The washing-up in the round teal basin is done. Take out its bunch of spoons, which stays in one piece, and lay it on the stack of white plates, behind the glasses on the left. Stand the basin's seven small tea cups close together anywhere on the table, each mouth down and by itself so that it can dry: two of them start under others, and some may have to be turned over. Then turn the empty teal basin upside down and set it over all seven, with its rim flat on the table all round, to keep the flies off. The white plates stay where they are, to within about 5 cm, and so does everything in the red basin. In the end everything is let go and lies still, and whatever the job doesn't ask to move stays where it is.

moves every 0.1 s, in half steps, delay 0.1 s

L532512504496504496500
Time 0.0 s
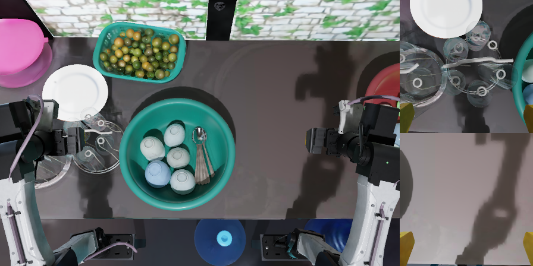C571 R587696313497588548600504500094 L410696314500587548600499502094

L565526506490506495500
L605544509483508491489
L623556512479504491489
L631560513478498495488
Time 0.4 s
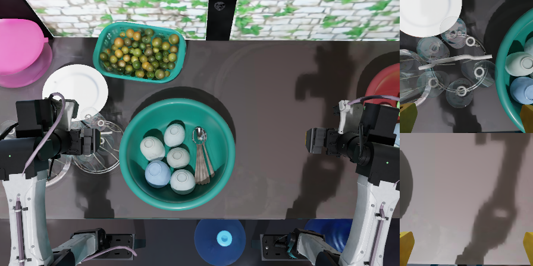C571 R587696313497588548600504500094 L424700315507590543600495492086

L631560517480494499493
L632560519482488503490
L630560519484482505493
L630556521490478507490
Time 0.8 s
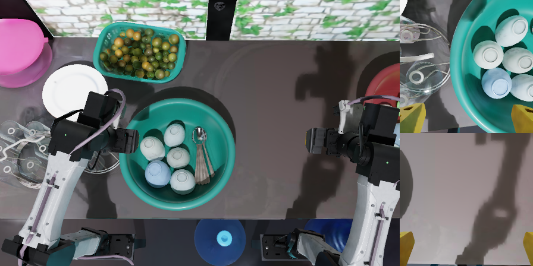C571 R587696313497588548600504500094 L449712316510595529599494486072

L632546527497474508493
L634536531503470510489
L636538533507468510492
L626550530509464511492
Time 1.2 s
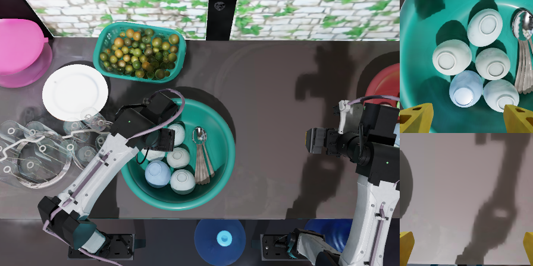C571 R587696313497588548600504500094 L473723319502598522600500491058

L618560526509460513495
L600578525513458513500
L588594526515456511500
L560598522515462509500
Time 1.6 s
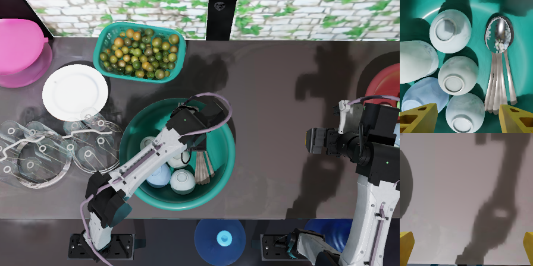C571 R587696313497588548600504500094 L493737321491597521600509505052

L544596523516468505500
L519578517514478503500
L501572508508486505500
L492550505504492506500
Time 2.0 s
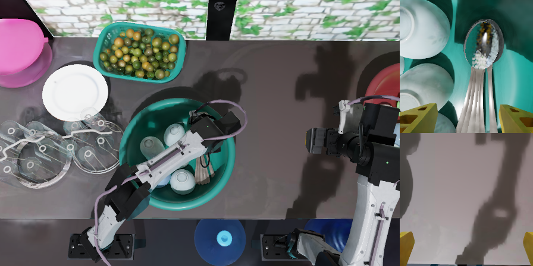C571 R587696313497588548600504500094 L501752324487596525598509518052

L494528502504496506500
L496512504504496506500
L496508504504498504500
L498508504504498504500
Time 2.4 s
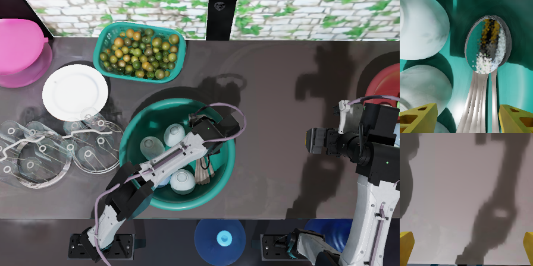C571 R587696313497588548600504500094 L500756324485596524598510520052

L498508504504498504500
L498506502
L498506502
L500506500
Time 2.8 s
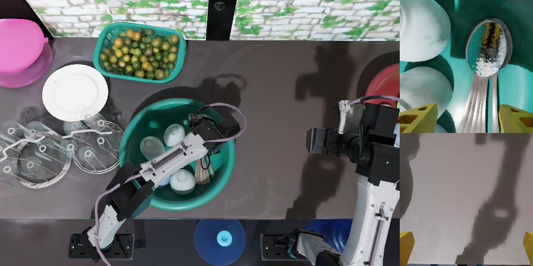C571 R587696313497588548600504500094 L500756324484595526597511521052

L500504500
hold
hold
hold
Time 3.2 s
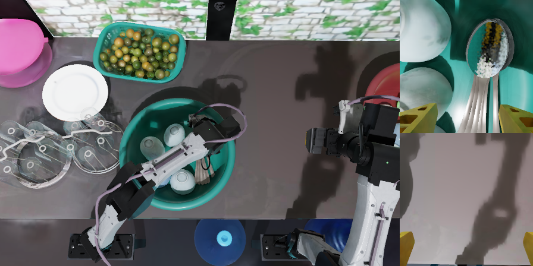C571 R587696313497588548600504500094 L500757324483595526597511521052

hold
L508512501502504500500
L518524503504508500500
L516544501502508502500
L510558499500508504500
L500556498498506504500
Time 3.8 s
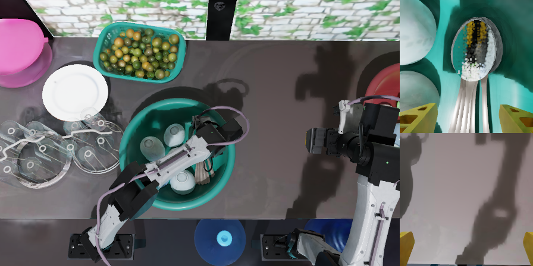C571 R587696313497588548600504500094 L503762325486595529598509520052

L496546498498504504500
L496522498
L498508500
hold
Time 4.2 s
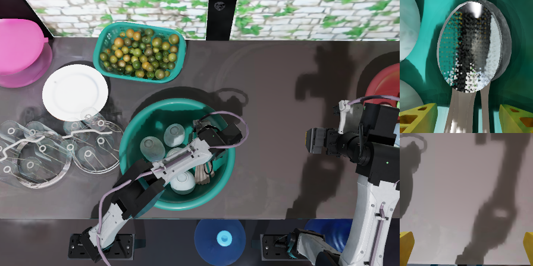C571 R587696313497588548600504500094 L503769324485595529598510519052

hold
hold
L498500500498504502460
L498500500498504502460
L498500500498504502460
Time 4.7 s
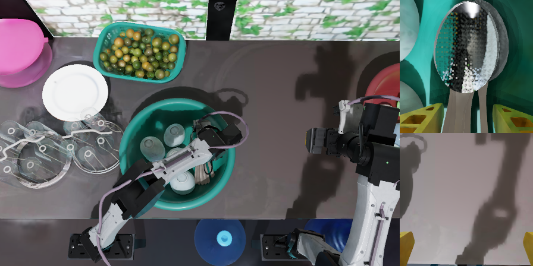C571 R587696313497588548600504500094 L503769324485595529598510519041

L498498500500502500460
L498498500500502500460
L502480502
L506462504
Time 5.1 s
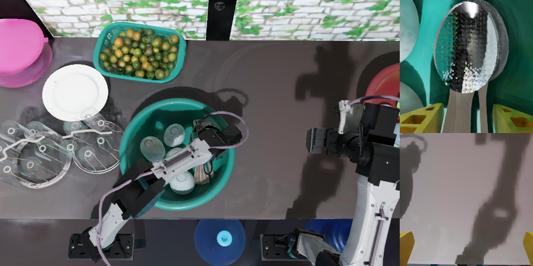C571 R587696313497588548600504500094 L503769325485594529598511518041

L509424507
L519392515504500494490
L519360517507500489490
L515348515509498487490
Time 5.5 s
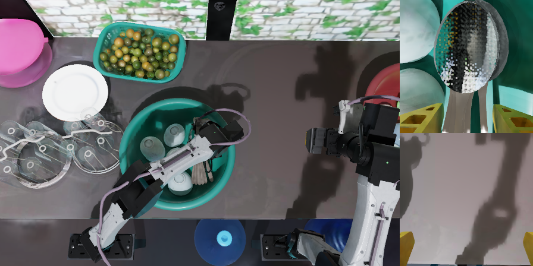C571 R587696313497588548600504500094 L501760323480595525597516516041

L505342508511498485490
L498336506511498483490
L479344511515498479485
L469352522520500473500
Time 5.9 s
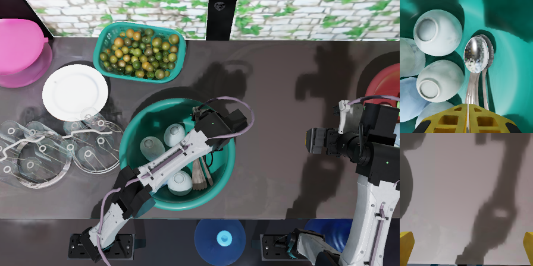C571 R587696313497588548600504500094 L501739323481595526598515515000

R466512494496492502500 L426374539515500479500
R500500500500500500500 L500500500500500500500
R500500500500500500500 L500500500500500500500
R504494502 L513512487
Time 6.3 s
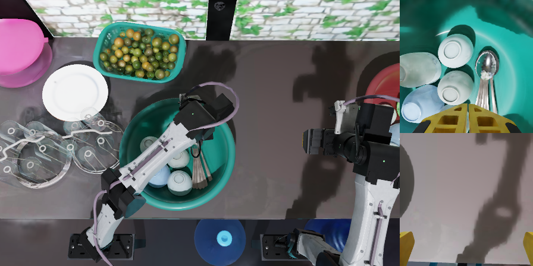C571 R585697313496588546600504501094 L495729327484594530598511516000

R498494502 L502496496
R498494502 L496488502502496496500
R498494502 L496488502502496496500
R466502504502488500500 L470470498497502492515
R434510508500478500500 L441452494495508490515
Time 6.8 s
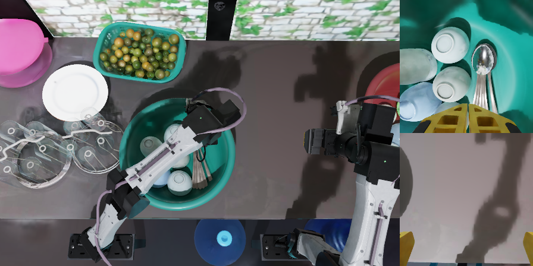C571 R586697313497588546600503501094 L496731325483594529598514513002

R393524511498466500500 L409418488495514484525
R370532511498462500500 L393382483498522476516
R360536511498462500500 L384372478500526472522
R358538511496464498500 L382382474500530472515
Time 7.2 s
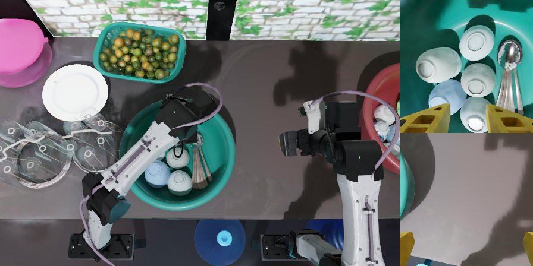C571 R566701316486589544597503523094 L480723324487596525599512508034

R359542513496468498500 L378412470500528476520
R359546513494472496500 L373434464501528480514
R361546513494476496500 L371448462505524480506
R361544515496480496500 L371454464511520479500
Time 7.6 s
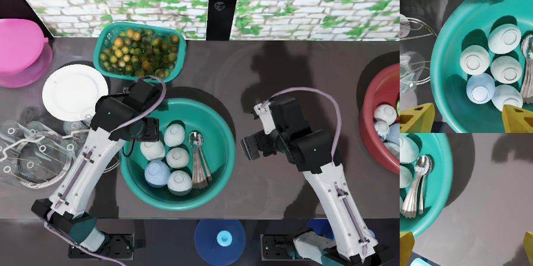C571 R540707318477590538589503545094 L457710321498597525600502500058

R357536518500484498500 L370458467517514481500
R355522522504486500500 L371460466519512485500
R351512524506490502500 L374460468523508488500
R351512526506494502500 L376462470525508490500
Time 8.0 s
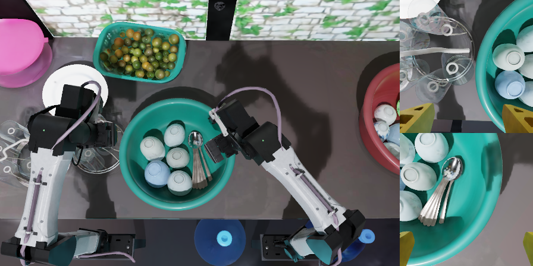C571 R516717319476592531582502558094 L430705316503595531600496502058

R349516526506496504500 L378462472528506496500
R349518526508498503500 L380462474530506500500
R351522524508500503500 L400464479528508504500
R351528522508502503500 L417466483526510506500
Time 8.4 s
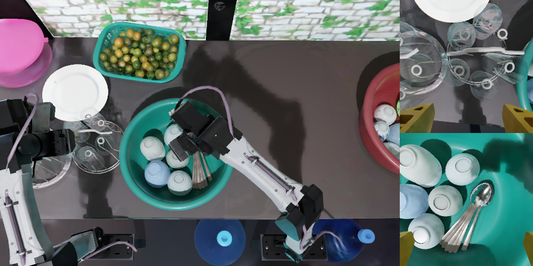C571 R490723322475592531578501563094 L404701312500591540599496510058

R361540519506506504500 L461472493520514505500
R369552517506508504500 L496478498516514501500
R395560515506508504495 L514480503514512499500
R417564514506508506495 L514480503514508497500
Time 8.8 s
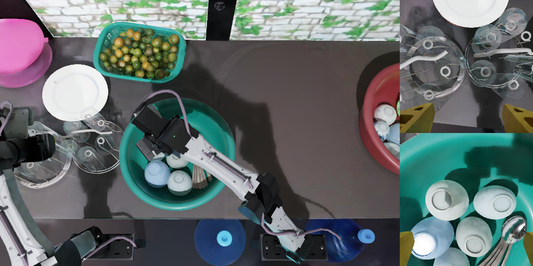C571 R467732325474591532578500563093 L395699310498589545600499507058

R449556511504506504500 L514480501512504497500
R469544510504506502500 L514480499512504497500
R482522507 L512484499510502497500
R488510503 L506490500506502498500
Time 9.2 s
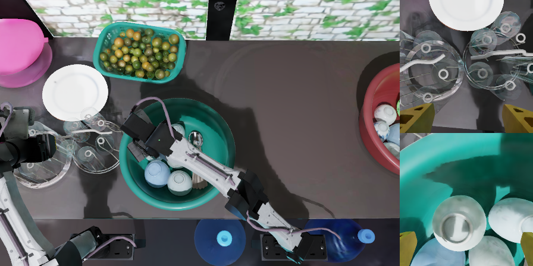C571 R460742327475591533579499562090 L396697310499588548600498505058

R490506499 L502498502
R492508499
R490508499
R492508497
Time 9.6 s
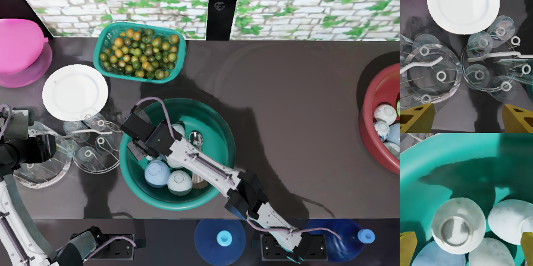C571 R459742327475590534579499561090 L397696310500587550600497504058

R494508496
R494506498
R498504500
hold
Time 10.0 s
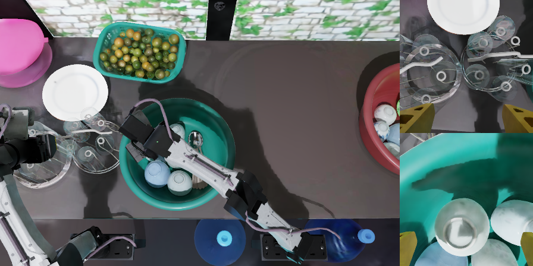C571 R458744326475590535579499561090 L397696310501587550600497504058

R498496502
R498492502
R498492502
R498492502
